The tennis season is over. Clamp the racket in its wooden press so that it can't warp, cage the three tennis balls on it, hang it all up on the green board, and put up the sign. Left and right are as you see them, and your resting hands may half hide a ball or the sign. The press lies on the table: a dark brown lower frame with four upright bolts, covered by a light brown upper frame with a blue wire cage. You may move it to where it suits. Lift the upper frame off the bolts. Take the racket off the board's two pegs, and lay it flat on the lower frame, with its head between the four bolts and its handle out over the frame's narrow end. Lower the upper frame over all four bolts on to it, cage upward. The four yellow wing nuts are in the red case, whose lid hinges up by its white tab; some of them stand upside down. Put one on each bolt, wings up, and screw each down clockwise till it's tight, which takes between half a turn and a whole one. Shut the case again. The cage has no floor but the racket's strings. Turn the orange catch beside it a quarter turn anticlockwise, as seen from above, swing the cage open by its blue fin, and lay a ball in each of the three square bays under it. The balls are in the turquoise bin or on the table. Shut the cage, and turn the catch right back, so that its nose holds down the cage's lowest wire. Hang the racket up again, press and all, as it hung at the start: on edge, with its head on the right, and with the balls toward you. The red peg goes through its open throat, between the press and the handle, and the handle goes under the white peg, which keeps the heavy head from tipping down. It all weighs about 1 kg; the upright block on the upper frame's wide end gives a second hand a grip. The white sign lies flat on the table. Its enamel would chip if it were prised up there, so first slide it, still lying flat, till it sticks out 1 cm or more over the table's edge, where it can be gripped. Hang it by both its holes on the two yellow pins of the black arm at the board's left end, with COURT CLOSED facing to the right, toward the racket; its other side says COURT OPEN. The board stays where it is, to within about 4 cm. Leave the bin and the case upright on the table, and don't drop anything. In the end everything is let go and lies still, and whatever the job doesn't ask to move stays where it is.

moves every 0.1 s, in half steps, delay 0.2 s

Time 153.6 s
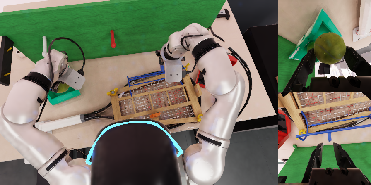C571 R530649329493598516400493498030e551593286 L429656309467594494470484406059e441595269

R518494502491544521500e531514492
R520494502491544521500e533514490
R514490504491542523500
R511484505493540525500
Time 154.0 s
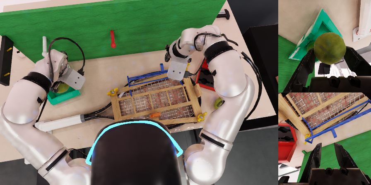C571 R535649329488598514404485525032e556594284 L429656309467594494470484406059e441595269

R515488506493542525506
R521488507493542523506
R519490506491542523505
R522492505491542523500
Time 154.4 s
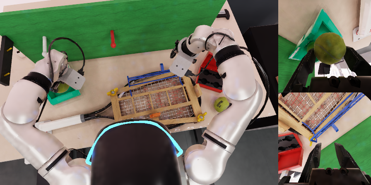C571 R539646330479597516416474548037e561595282 L429656309467594494470484406059e441595269

R527490507491544523500
R529490508491544523500
R527492507491542523500
R531490510493542523500
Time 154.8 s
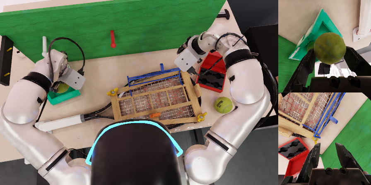C571 R545645331473595518434469569039e564596280 L429656309467594494470484406059e441595269

R531490510493542523505
R531490512493542523505
R533490512493544523505
R533492510493544521500
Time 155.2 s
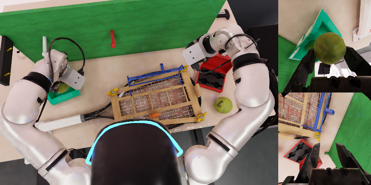C571 R551643333468592522458466584043e567597278 L429656309467594494470484406059e441595269

R533492510493544521500
R533496510493544523500
R533498510495544524500
R533496510495544524500
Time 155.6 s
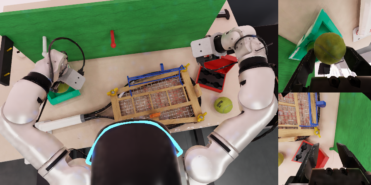C571 R557643335465590527485466593046e569597277 L429656309467594494470484406059e441595269

R531496510495544524500
R529498512495544524500
R533498510495544522500
R531500510495544522500
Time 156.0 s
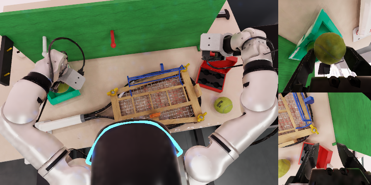C571 R564642336463586534513469594046e570598276 L429656309467594494470484406059e441595269

R531502510495544524500
R531502508495544524500
R529502510495546524500
R527502509495544522500
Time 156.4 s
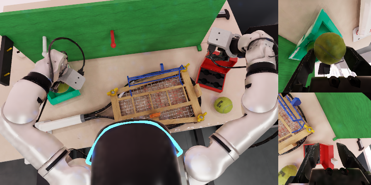C571 R569643338464584541540474588046e571599275 L429656309467594494470484406059e441595269

R529504508495546522500
R530504506495544522500e509512495
R526506505495544524500e507514495
R530504506497544522500
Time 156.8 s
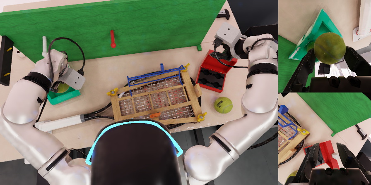C571 R574644339466580549567484573046e571600275 L429656309467594494470484406059e441595269

R519498506500530514500
R516502504498526514500
R516502502496526514500
R516504502496528516500
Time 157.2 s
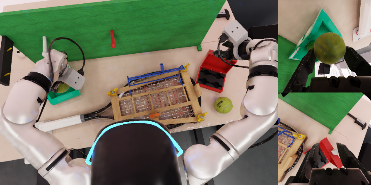C571 R578644340470578554580490559046e572602275 L429656309467594494470484406059e441595269

R514506502496528516500
R514508502498528516500
R516508502496530516500
R508506501499520512500
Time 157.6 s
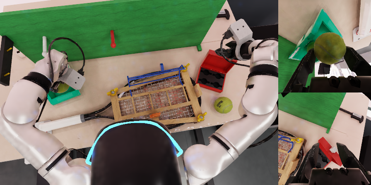C571 R580644341473577557588496547046e571602275 L429656309467594494470484406059e441595269

R506504499499512506500
R500504498
R500504498
R500504498
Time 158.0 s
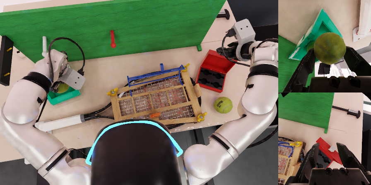C571 R582644341476577559592499539046e571602276 L429656309467594494470484406059e441595269

R498504498
R496504498
hold
hold
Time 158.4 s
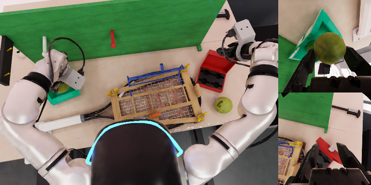C571 R581645341475577559592500539046e571602275 L429656309467594494470484406059e441595269

hold
hold
R500508500500500500518 L524488487501494488490
R498518502500500500518 L548476472503488476490
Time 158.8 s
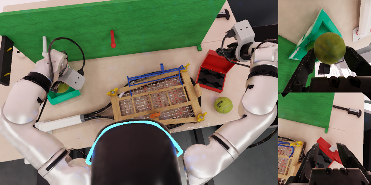C571 R581645341475577559592500539046e572603275 L429656309467594494470484406059e440594268

R496518503500498500510 L552478470503488476490
R493520505 L566488474503490474490
R495526505 L576490475504488470490
R500522504 L565490480503488474490
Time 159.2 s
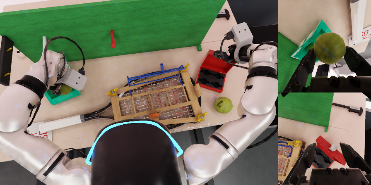C571 R581649341475577558592501539063e572604276 L437652304481598495477491403059e438591264

R498512504 L572494485503488472490
R500506504 L578498486504486470490
R498506502 L572498487503488474490
R497498496 L576500489503488474490
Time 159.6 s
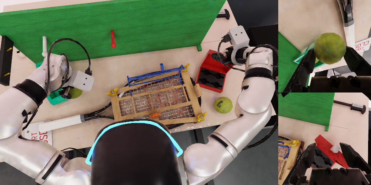C571 R581652341474577558592501539063e572605275 L449651301498600496484496401059e437590262

R493490489 L582502490503488472490
R490490485 L578502492503488472490
R485490488 L580506490502488472490
R483490488 L586510491502488472490
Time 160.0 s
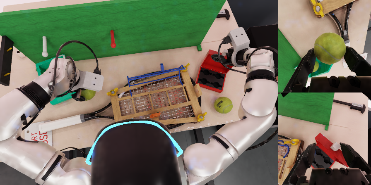C571 R581651339475577559592500538063e574604273 L460651300511599500492501400059e437590263

R485490488 L580510492501488474490
R486490486 L582508492502488472490
R484490486 L586508493502486470490
R484490486 L584508492502488472490
